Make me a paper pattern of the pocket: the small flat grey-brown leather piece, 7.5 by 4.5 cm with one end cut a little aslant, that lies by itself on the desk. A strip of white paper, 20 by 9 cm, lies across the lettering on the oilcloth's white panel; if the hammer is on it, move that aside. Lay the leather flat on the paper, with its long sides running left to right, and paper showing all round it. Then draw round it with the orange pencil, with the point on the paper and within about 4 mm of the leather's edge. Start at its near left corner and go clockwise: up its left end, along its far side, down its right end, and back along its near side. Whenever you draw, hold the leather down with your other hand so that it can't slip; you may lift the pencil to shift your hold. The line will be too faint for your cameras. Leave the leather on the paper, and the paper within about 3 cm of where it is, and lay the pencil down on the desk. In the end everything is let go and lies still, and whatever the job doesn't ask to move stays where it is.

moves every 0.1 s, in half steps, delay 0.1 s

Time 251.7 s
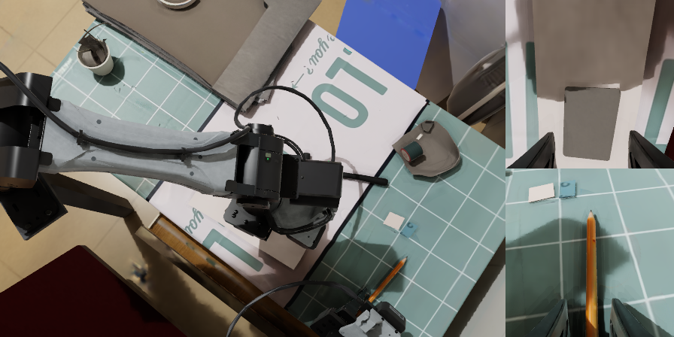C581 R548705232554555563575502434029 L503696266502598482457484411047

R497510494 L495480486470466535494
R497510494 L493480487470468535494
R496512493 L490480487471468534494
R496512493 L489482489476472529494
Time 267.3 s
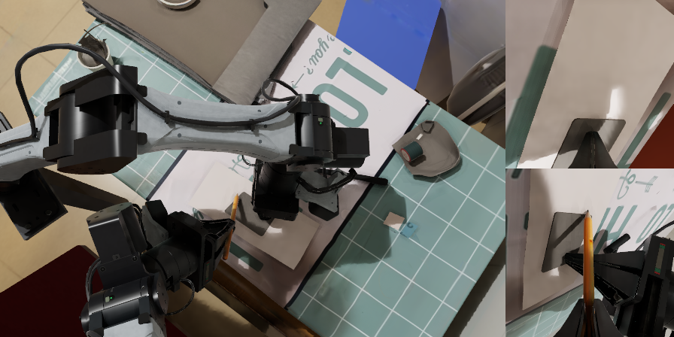C581 R492688261562565544511438578006 L504705265483586452494451413000

R513506504493502499495 L497524508507500501500
R511506500493502499495 L497524508507500501500
R511508494493500499495 L497524508507500501500
R510506490492500497495 L497524508507500501500
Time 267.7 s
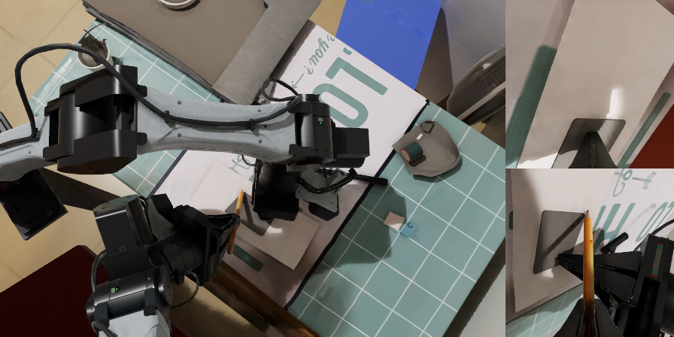C581 R494688263562566543512438578006 L504705265483586452494451413000

R511506489490500498495 L497524508507500501500
R513506487490502498495 L497524508507500501500
R513506485489502497495 L497524508507500501500
R513506485487502498495 L497524508507500501500
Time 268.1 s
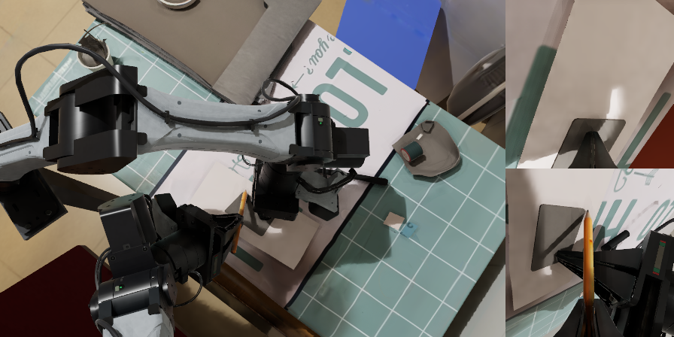C581 R496688263563566541512439579006 L504705265483586452494451413000

R513506485486502497495 L497524508507500501500
R513506485486502497495 L497524508507500501500
R513506485487502498495 L497524508507500501500
R512506483487502498495 L497524508507500501500
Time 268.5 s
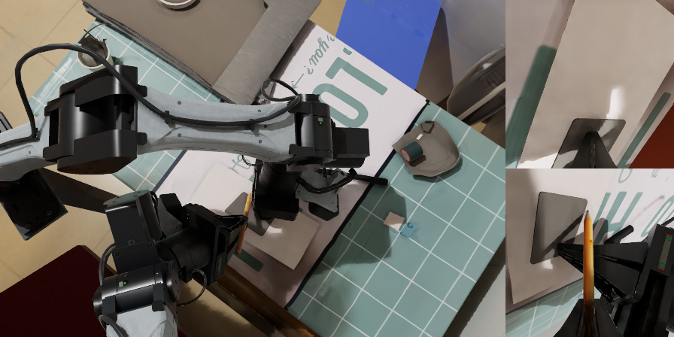C581 R497687262564567539513442580006 L504705265483586452494451413000

R513504485489502497495 L497524508507500501500
R510500487489500497495 L497524508507500501500
R506496492490500498495 L497524508507500501500
R503488494493500499495 L497524508507500501500
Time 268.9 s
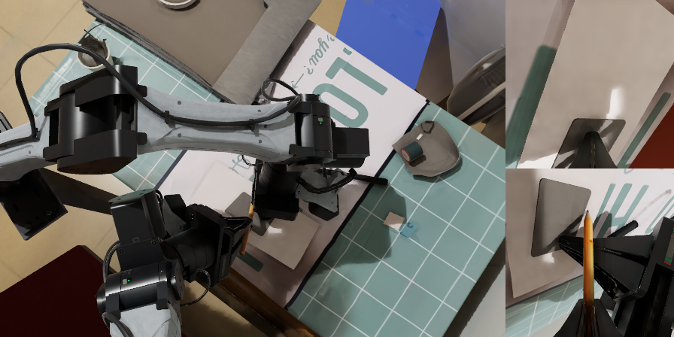C581 R499687261564568536514444581006 L504705265483586452494451413000

R501482496496500499495 L497524508507500501500
R502478484 L497516506504500501500
R500472475 L499506501503500500500
R495466463499496499495 L500498497499500499500
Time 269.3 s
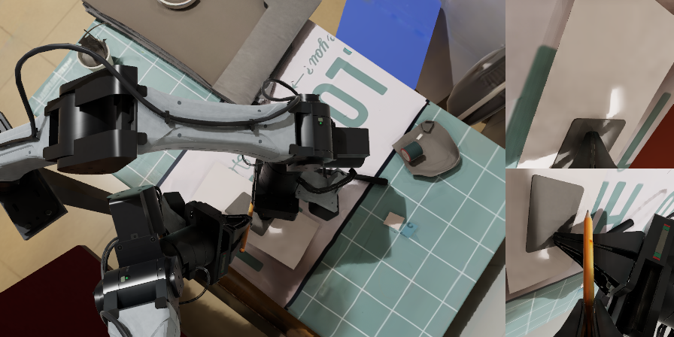C581 R499685262564568535514445582006 L504705265483586452494451413000

R491458453500494500495 L500488494497498497500
R488458442503490500495 L501480493494498497500
R484468438501486499495 L502474490493498496500
R484482449499488499495 L504472490493498496500
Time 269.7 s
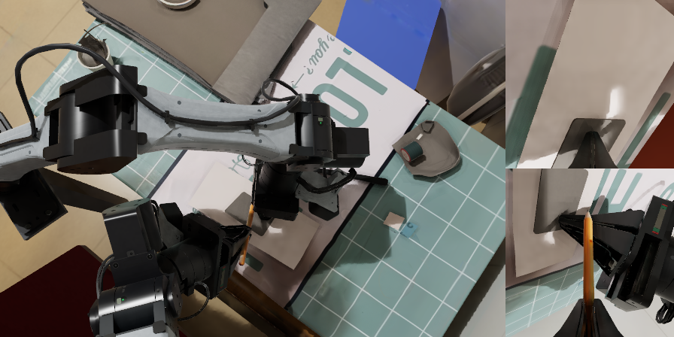C581 R498680257562568538513444582006 L504705265483586452494451413000

R483490460499488499495 L506466489493498496500
R485492467500490500495 L506462489492498494500
R486494463500490500495 L504458487492498494500
R486490469501490501495 L503454486492498494500
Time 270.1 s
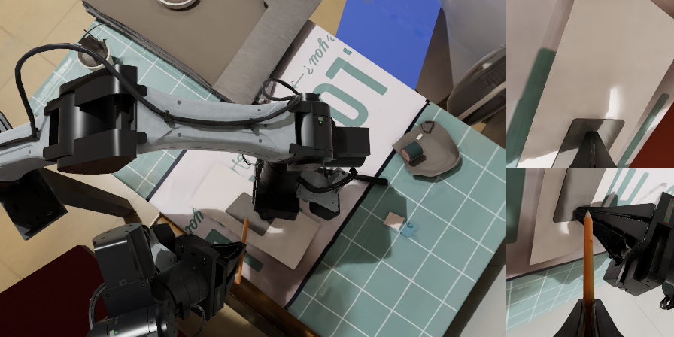C581 R496679251561568540508444583006 L504705265483586452494451413000

R488490479503492500495 L503450486492498494500
R490494484 L502444487492498494500
R493496487 L502438487492498494500
R496498487 L500434486492498497500
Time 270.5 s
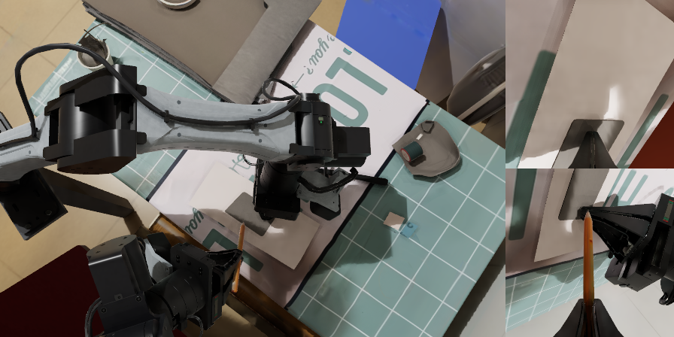C581 R495678250560568542506444582006 L505704265484586452494451413000

R496496487 L497438486492498497500
R496496487 L496442487492498497500
R496496490 L492450486492498500500
R497496494 L492450486493498499500
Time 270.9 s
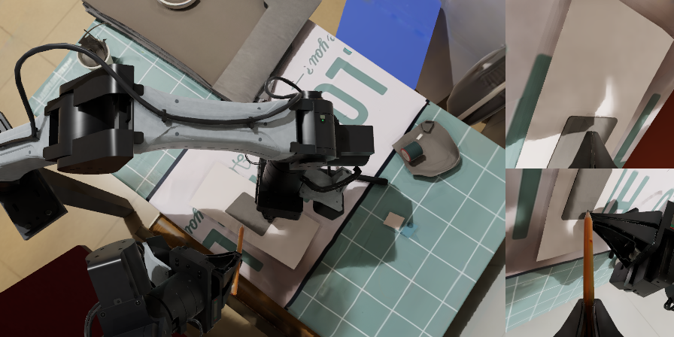C581 R495678249559568543505443582006 L506702265485586452493451413000

R500498497 L493450487492498497500
R500500497 L495452486492498497500
L496454487493498496500
L497460491496498496500
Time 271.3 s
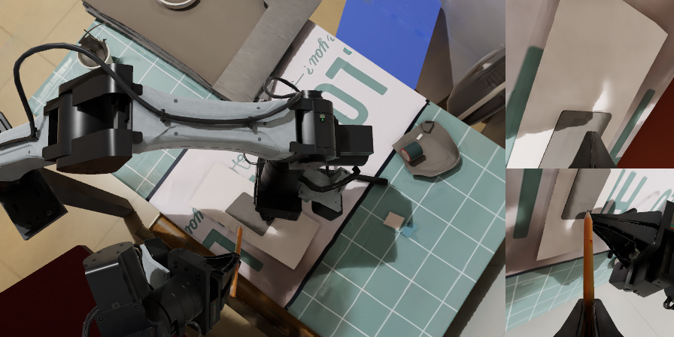C581 R495678248559568544505443582006 L505701264484585450494449414000

L500472494
L499490496
L499504499
L499508499
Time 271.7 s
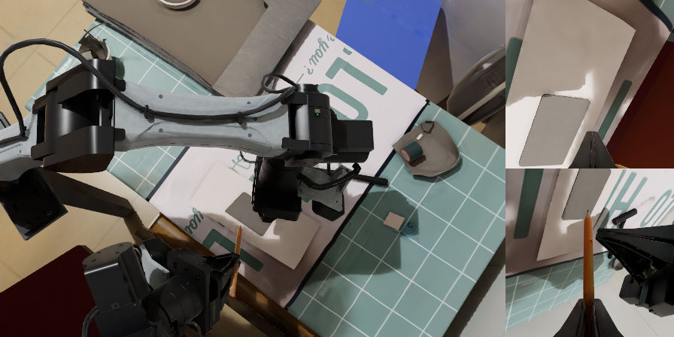C581 R494678248559568544505443582006 L505695263487585449493448415000

L500508500
L500508500
L500508500
L500508500
L500506500
L501506501
L501506501
L501506501
R507500499496494499495 L483508505
R516500496494488497495 L467508510
R520500495493484496495 L452506514
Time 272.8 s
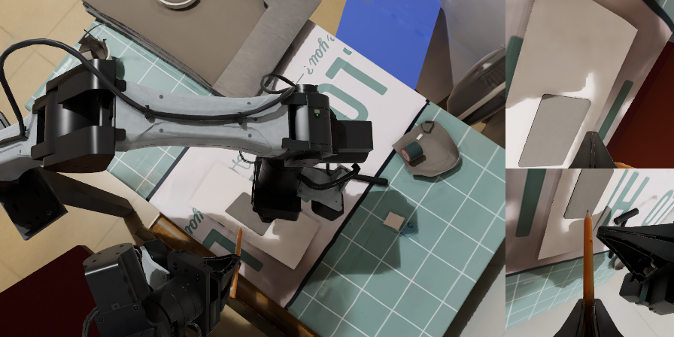C581 R495678248559568543503444583006 L503697263485585449495448415000

R520500500493482499495 L456490518500500494500
R511500509496486501495 L469480522499502487500
R503502511499490504495 L471484522500502486500
R497504511499494504495 L483500520500504489500
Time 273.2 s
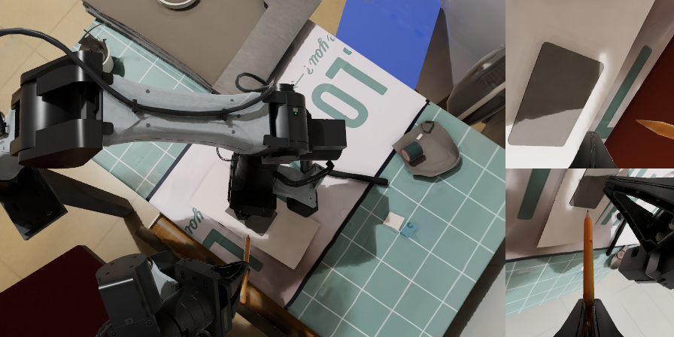C581 R498677246558568545496447585006 L494699265482584448498447415000

R497506508 L491510514503504492500
R497506508 L501516513504504490500
R497506508 L501520513506504492500
R504506521 L500518514506506494500
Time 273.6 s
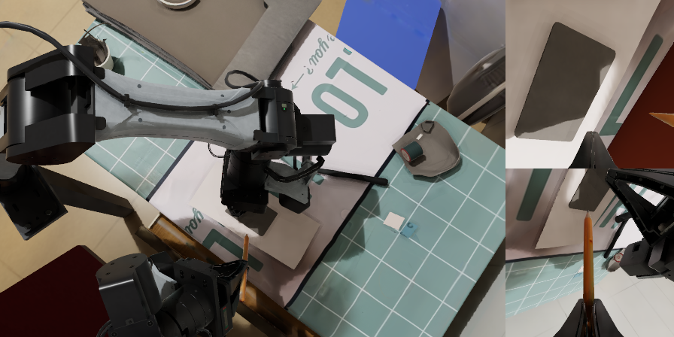C581 R497678246557568546494448585006 L492701266483584448497447415000

R510506533 L503516517509506494500
R514508543 L501518518509506497500
R511508551 L498522518510504499500
R511506554 L496524518508504500500
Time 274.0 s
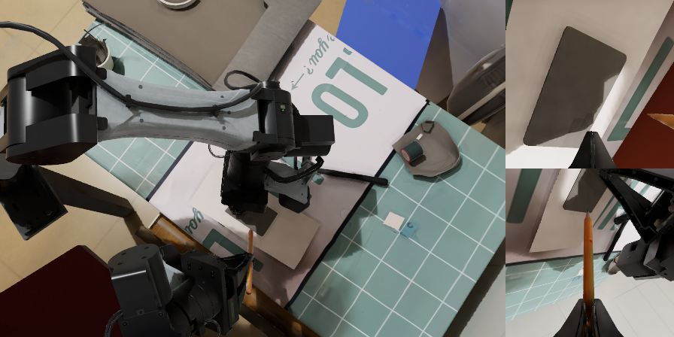C581 R499679249557569545495448586006 L493702267484585450496449414000

R509504552 L496528518508504500500
R504502541 L491526517508504503500
R501508530506496503495 L496530518508504503500
R500514523507494504495 L498534518510504504500
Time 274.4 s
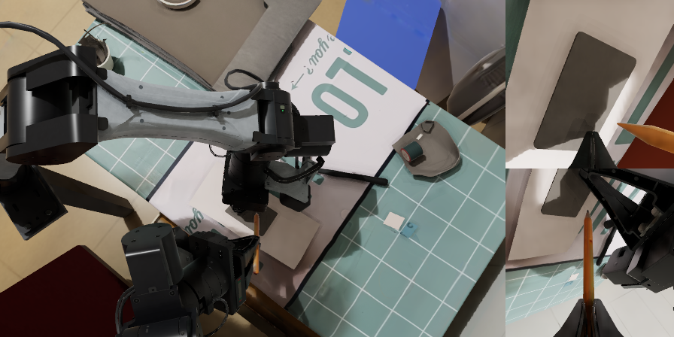C581 R501679255556569545495448585006 L493703268485586452494451413000

R501516518507494504495 L498532516507504504500
R503522511504494504495 L500524514506504503500
R501520513507494504495 L500520514507504501500
R500516511507494504495 L500520514507504501500
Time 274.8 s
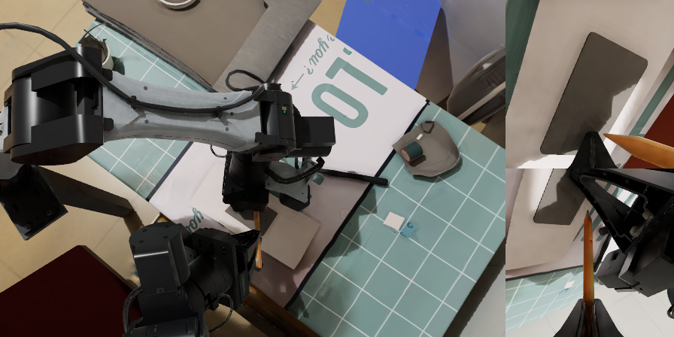C581 R502682257554569549494446584006 L493705268484587453495452413000

R500510511507494504495 L500522514507504501500
R498504513507496504495 L500522514507504501500
R498500510506498503495 L500520511504504501500
R499498507506498503495 L500520511506504500500
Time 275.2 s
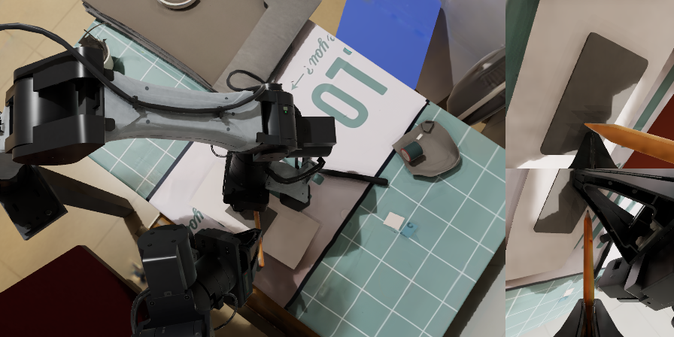C581 R502684258552569551493444583006 L493705268483587453495451413000

R500500506 L500520511
L500518511
R501500504 L500518511
L498518510
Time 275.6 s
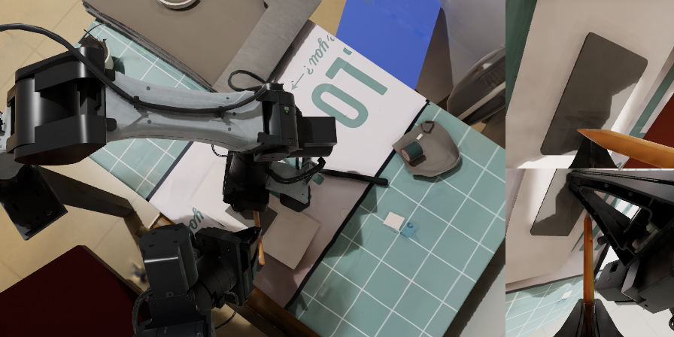C581 R502684258551569552493443582006 L493705268483587453494451413000

R500502503504498501495 L497518511
L497518511
L497518511
R500498503 L497518511
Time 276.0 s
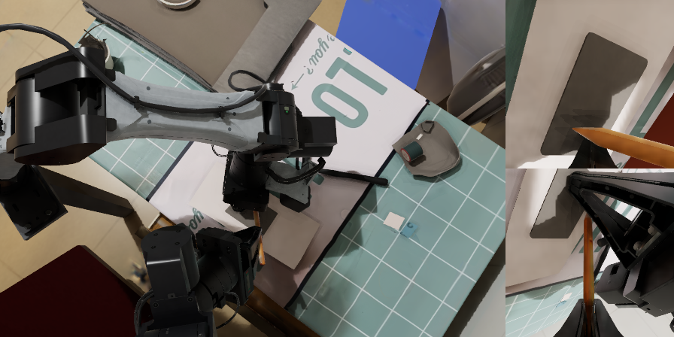C581 R502685258550569553492443582006 L493705268483587453493451413000

R500496503 L497518511
R501498501 L497518511
R503502500 L497518511506500503500
R503502500501498501495 L496518510506500503500
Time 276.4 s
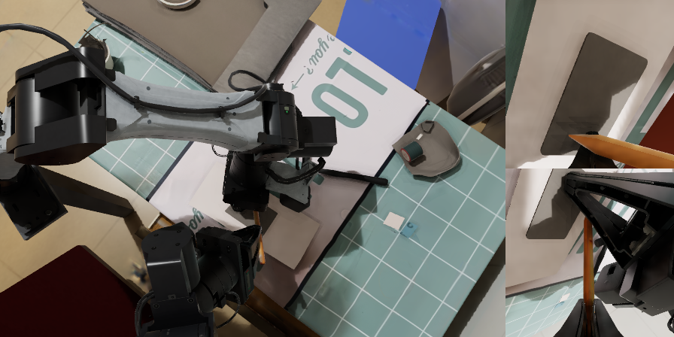C581 R502684259550568554492442581006 L493705268483587453493451413000

R501504499 L497518511506500503500
L497518511506500503500
L496518510506500503500
L497518511
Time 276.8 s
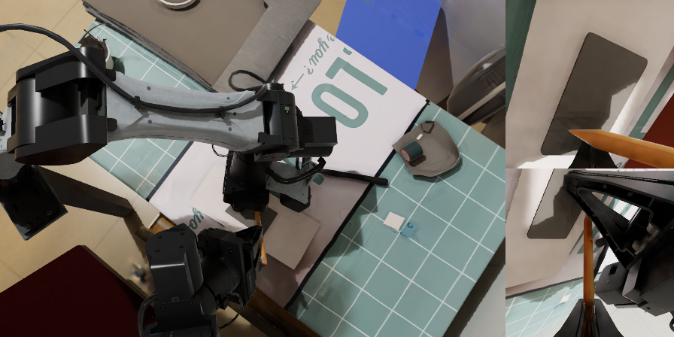C581 R502685259549568555492441581006 L493705268483586453493451413000

L497518511
L497518511
L497518511
L497518511
L497518508
L497518511
L496518510
L496518510
L496518510506498503500
L496518510
R499502507504498501495 L497522511506498503500
R497504514508494506495 L498524510506500503500
R498508516510492507495 L498524510506500503500
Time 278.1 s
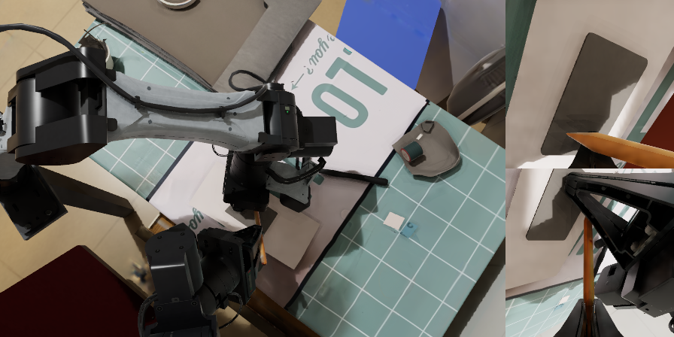C581 R502685259548568555492441580006 L493705268483586453493451413000

R500508517511492506495 L497524511506498503500
R501506513510492504495 L498524510507500501500
R501506513510492504495 L498524510507500501500
R507508501506496503495 L498524510507500501500
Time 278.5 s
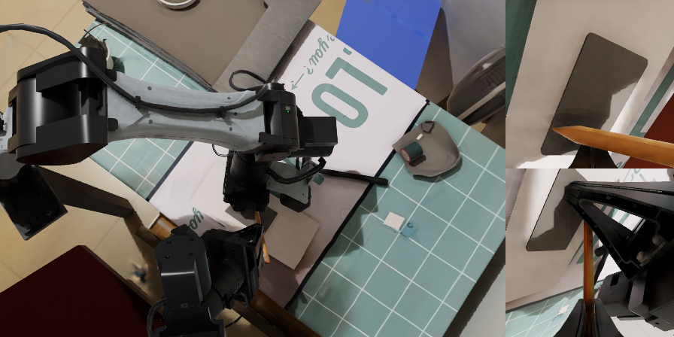C581 R503688260545567559491438578006 L493705268482586453493451413000

R511512494501498501495 L497524511507498501500
R513508490 L498524510
R514508489 L498524510
R516508487 L498524510507500501500
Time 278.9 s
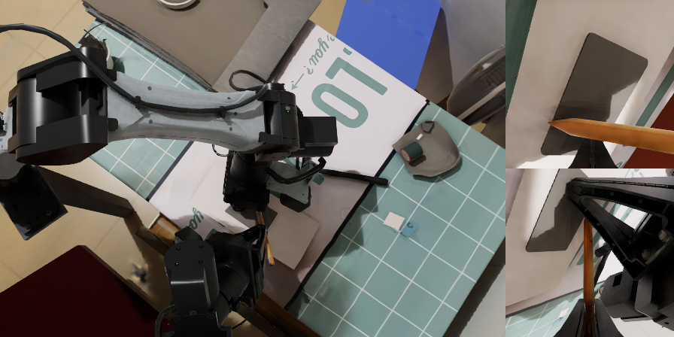C581 R504688259543566561491436576006 L493705268482586453493451413000

R516508487494502500495 L498524510507500501500
R514506486 L498524510507500501500
R514508486 L498524510
R516508485 L498524510
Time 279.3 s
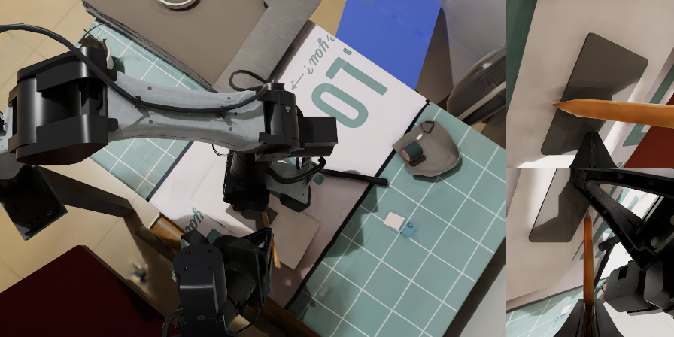C581 R506688258544566561491436576006 L493705268482586453493451413000

R516508485 L498524510
R516508485 L498524510
R514508486 L496524510
R513508487 L497524508
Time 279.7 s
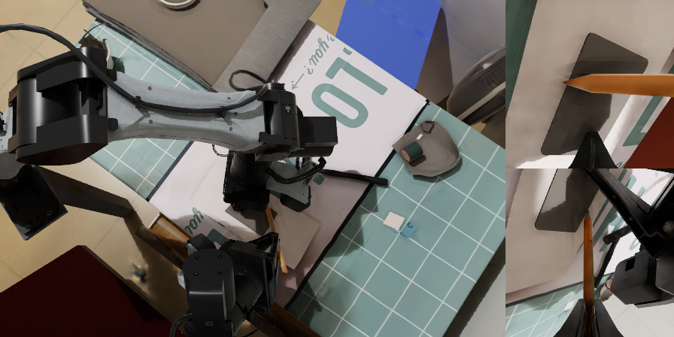C581 R509688256544567560492436577006 L493705268482586453493451413000

R513508487 L498524510
R514508486 L498524510
R514506486496500499495 L497524508
R516508487 L497524508
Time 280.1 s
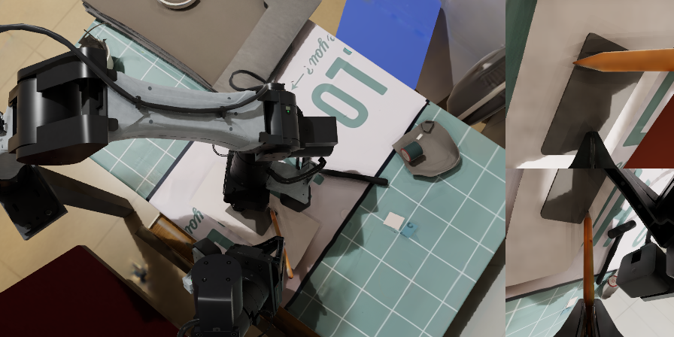C581 R511688255544567560492436577006 L493705268482586453493451413000

R514508489 L497524508
R513508487496502499495 L497524508
R513508487 L497524508
R509508486 L497524508
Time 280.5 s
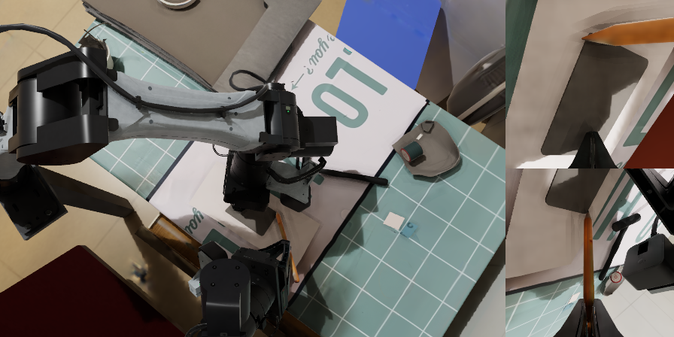C581 R513688253544567560492436577006 L493705268482586453493451413000

R509508486 L497524508
R503508486496500501495 L497524508
R499508487 L497524508
R496508487497496503495 L497524508
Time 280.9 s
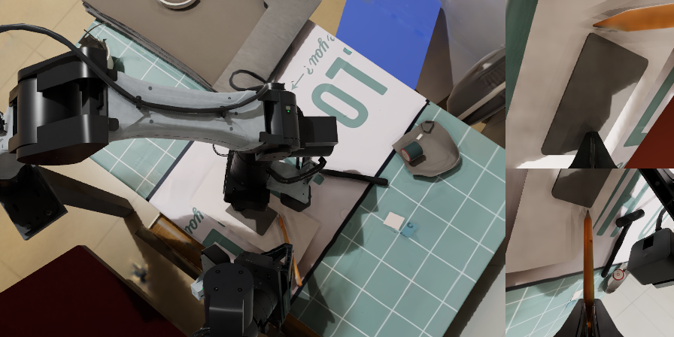C581 R513688252545567560492436577006 L493705269482586453493451413000

R495510486496494504495 L497524508
R492510486496494504495 L497524508
R492510486496494504495 L497524508
R492510486497494506495 L497524508
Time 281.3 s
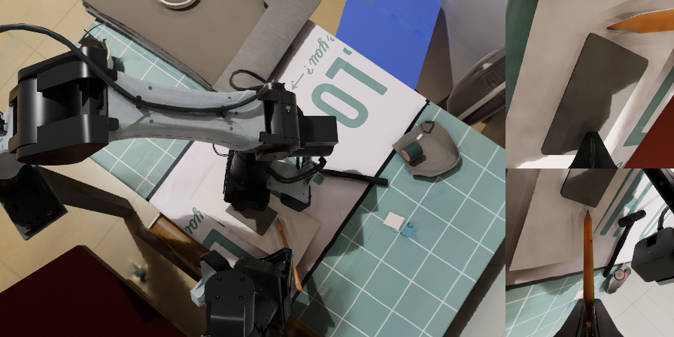C581 R513688250543567560492436577006 L493705269482586453494451413000

R490510484497494506495 L497524508
R490510484497496506495 L497524508
R490510484496496504495 L497524508
R492510483497496503495 L497524508
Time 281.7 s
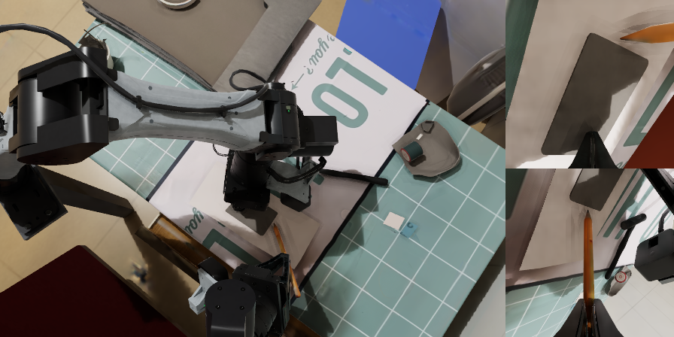C581 R512688249541567562491436576006 L493705269482586453494451413000

R490510482497494503495 L497524508
R490510482499494504495 L497524508
R490510484497494506495 L497524508
R490512484497494506495 L497524508
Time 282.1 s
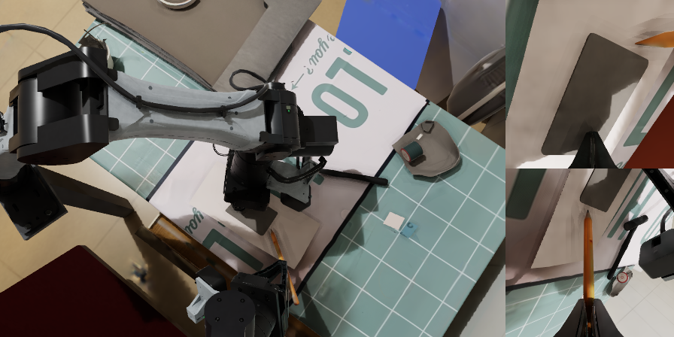C581 R511689246539567563491435575006 L493705269482586453494451413000

R490512484497496506495 L497524508
R490510484497496506495 L497524508
R490510487497494503495 L496524507
R489512489497494506495 L496524507
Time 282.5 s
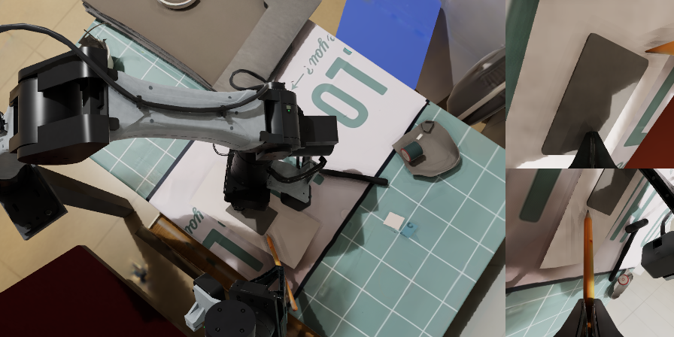C581 R510689244536568564491434575006 L493705269482586453494451413000

R490510490497494506495 L496524507
R492508494499494504495 L496524507506500500500
R493506499 L496524507506500500500
R494500500500496503495 L496524507507500501500
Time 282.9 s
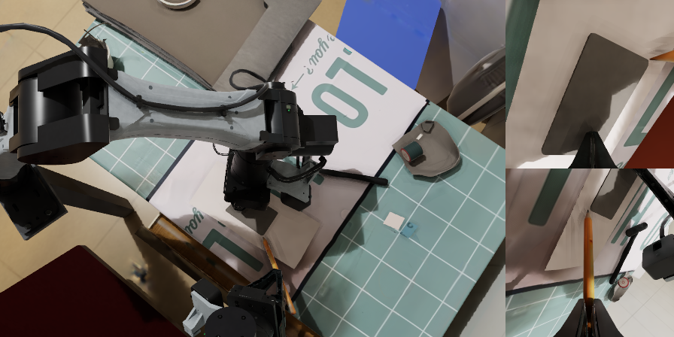C581 R509689243534568565490434574006 L493705269483586453494451413000

R496494499501496501495 L496524507507500501500
R496488499504496501495 L496524507507500501500
R499486496506498500495 L496524507507500501500
R499488496 L496522507507500501500
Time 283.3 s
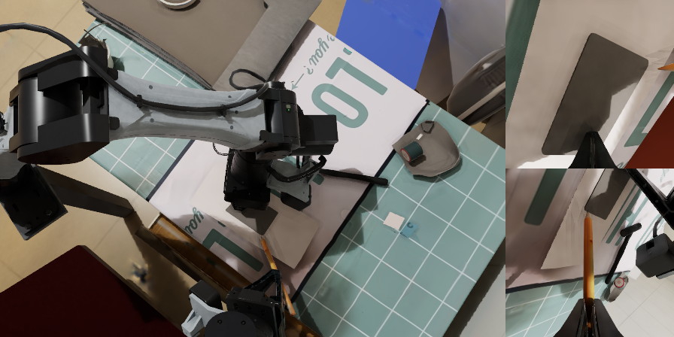C581 R509687243533566567489432572006 L493705269483586452494451413000

R500496497 L496524507507500501500
L496524507507500501500
R499506499 L496524507507500501500
R499506499 L496524507507500501500
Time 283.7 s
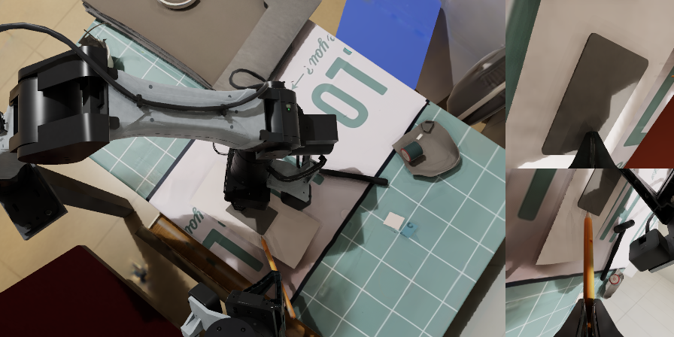C581 R509685243533565569489430571006 L493705269483586452494451413000

R499506499 L496524507507500501500
R499506499 L496524507507500501500
R499506499 L496524507507500501500
L496524507507500501500
L496524507507500501500
L496524507507502501500
L496524507507502501500
L496524507507502501500
L496524507507500501500
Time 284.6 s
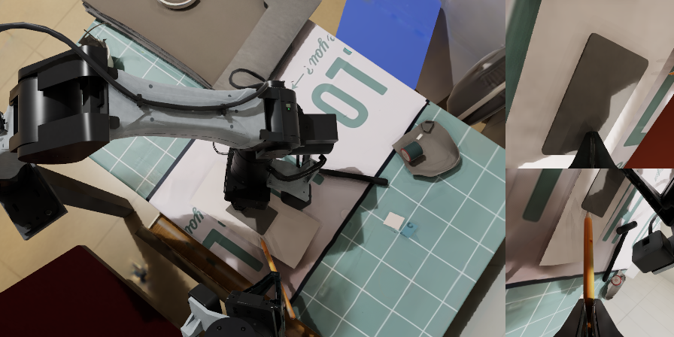C581 R508686242533566568489431572006 L493705269483586452494451413000

L496524507507502501500
L494524506507502501500
R499492501499508499495 L494524506507502501500
R496486501497516497495 L496524507507500501500
R497476503496532496495 L494524506507500501500
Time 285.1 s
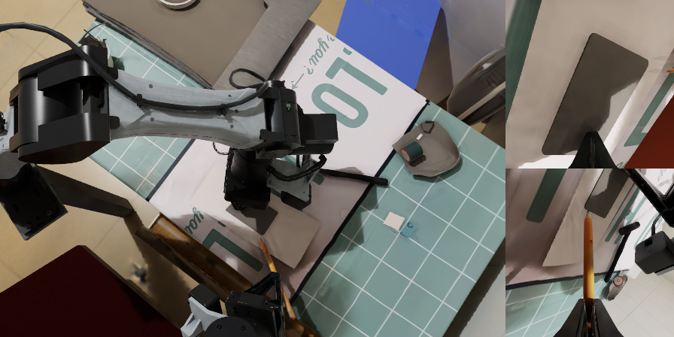C581 R508687242533567567489432573006 L494705269483586452494451413000

R497464506496542493495 L494524506507502501500
R503466503496552490495 L494524506507502501500
R509476494493556487495 L494524506507502501500
R514488486492552489495 L494524506507502501500
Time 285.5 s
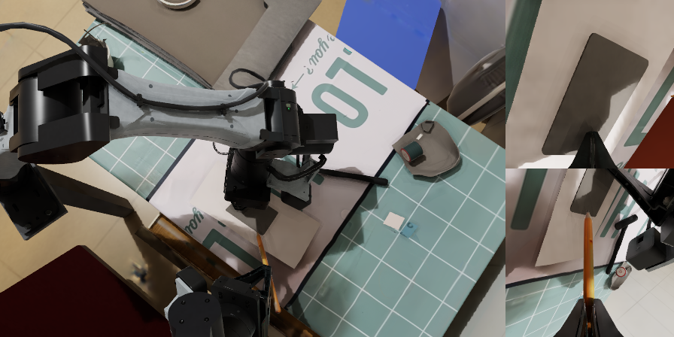C581 R505683245543568559499435576006 L494705269483586452494451413000

R517490483494546489495 L494524506507502501500
R514494483496534490495 L494524506507502501500
R507500487496524490495 L494524506507500501500
R504498490499516490495 L494524506507500501500
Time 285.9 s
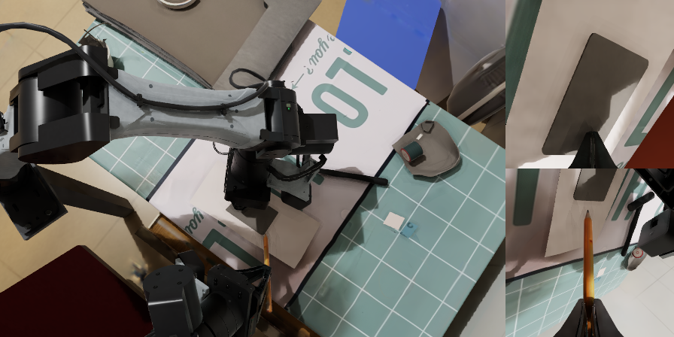C581 R505684244555569547511438578006 L494705269483586452494451413000

R500498494500512492495 L494524506507502501500
R499496499500510492495 L494524506507500501500
R497494503501510493495 L494524506507500501500
R499492504503508492495 L494524506507502501500
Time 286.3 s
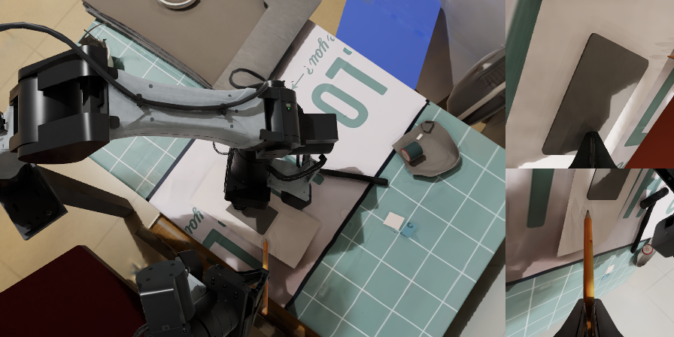C581 R505686243558570542514440579006 L494705269483586452494451413000

R500490503503506492495 L494524506507500501500
R501488501503506492495 L494524506507500501500
R503488503503504492495 L494524506507500501500
R503486503501504493495 L494524506507502501500
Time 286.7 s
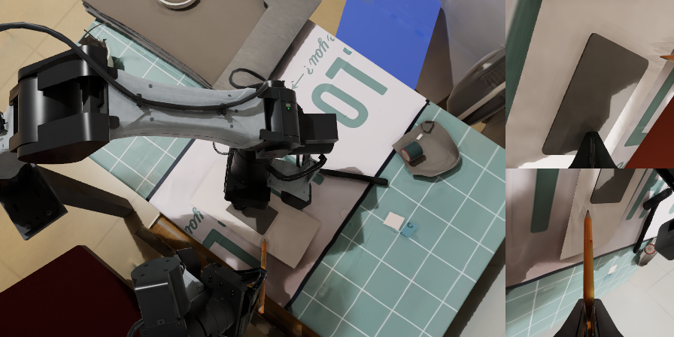C581 R504687243559569541515441579006 L494705269483586452494451413000

R503486503503504494495 L494524506507500501500
R503486503503504494495 L494524506507500501500
R503488503501504493495 L494524506507500501500
R501492504501504493495 L494524506507502501500
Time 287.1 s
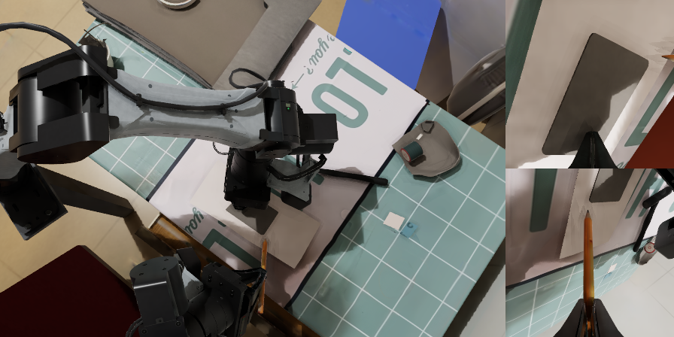C581 R504686243560569541515440579006 L494705269483586452494451413000

R501496501 L494524506507500501500
L494524506507500501500
L494524506507502501500
R499500499 L494524506507500501500
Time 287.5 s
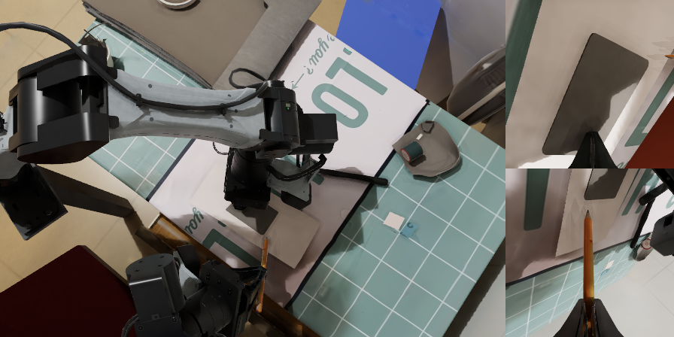C581 R504686243562567540515439578006 L494705269483586452494451413000

L494524506507500501500
L494524506507500501500
R500502500 L494524506507502501500
L494524506507500501500
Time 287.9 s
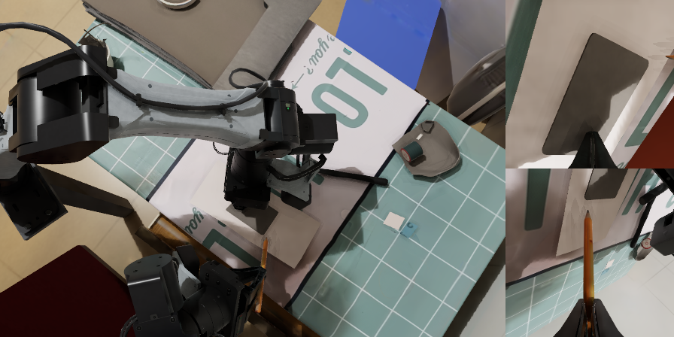C581 R504686243562567540515439578006 L494705269483586452494451413000

L494524506507500501500
L494524506506500503500
L494524506507500501500
L494524506507502501500
L494524506507502501500
L494524506507502501500
L493524504507502501500
L493524504507502501500
L494524506507502501500
L494524506507502501500
L493524504506502503500
L493524504506502503500
L493524504506502503500
R496504501 L493524504507500501500
R494508503500502500495 L493524504507500501500
R491512503 L493524504506500503500
R493510504 L493524504506502503500
R490506501500502500495 L493524504506500503500
R489506500 L493524504506502503500
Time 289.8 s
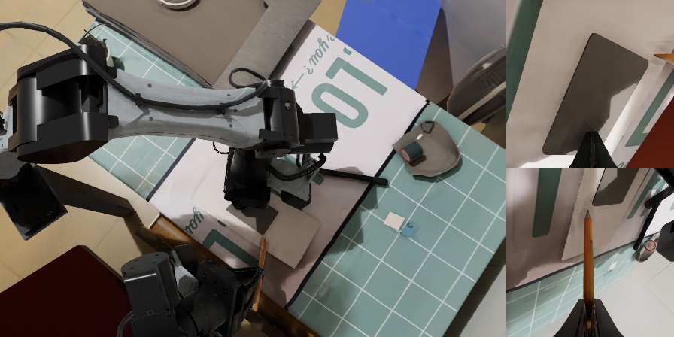C581 R503688243563567539514440579006 L494705269483586452494451413000

R486506500 L493524504506502503500
R484508498 L493524504506502503500
R484508501 L493524504507502501500
R483506503 L493524504507502501500
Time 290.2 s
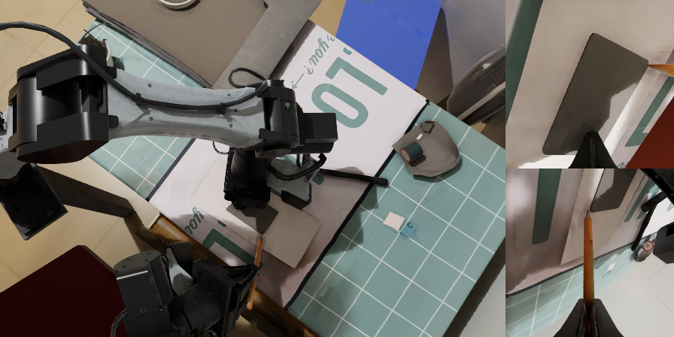C581 R501688244564566540514439578006 L494705269483586452494451413000

R484506504496498504495 L493524504506500503500
R484506504496498504495 L493524504506500503500
R486506503 L493524504506502503500
R484506504 L493524504507502504500
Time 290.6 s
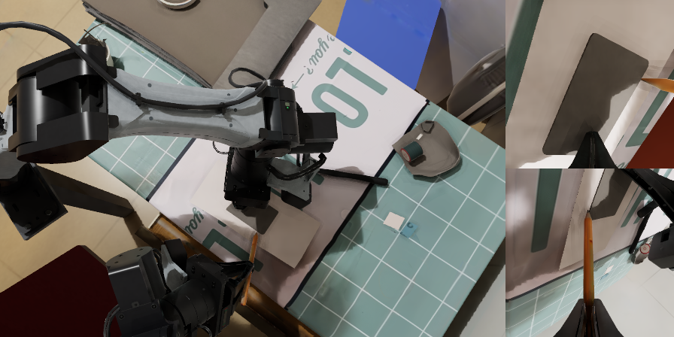C581 R499688246564566540514439578006 L494705269484586452494451413000

R483506503 L493524504507502504500
R484506501496498504495 L493524504506502503500
R484506501 L493524504506502503500
R484506501 L493524504507502504500
